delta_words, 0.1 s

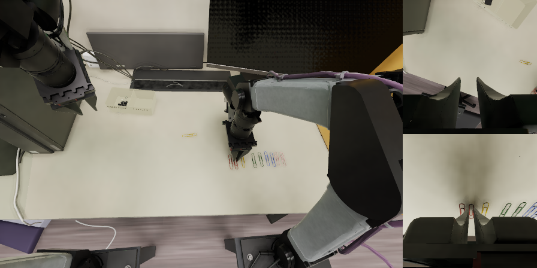R 133 531 219, 0 100 -4, 100 0 8, 8. L -239 330 248, -18 92 35, 90 1 44, 27. Camera 544, 4 87 49, 100 -5 0

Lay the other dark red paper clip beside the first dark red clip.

R right 3 up 4 away 2 tipaway 1 close 5 L right 0 tipaway 0 close 1
